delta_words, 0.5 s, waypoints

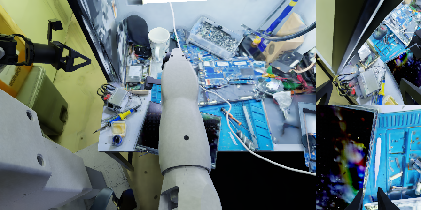R 40 672 352, 0 100 0, 12 0 99, 19. L -270 514 422, 70 62 35, 66 -37 -66, 89. Camera 760, -3 90 43, 100 3 0

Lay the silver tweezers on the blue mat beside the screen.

R up 2 near 4 cw 1 close 1
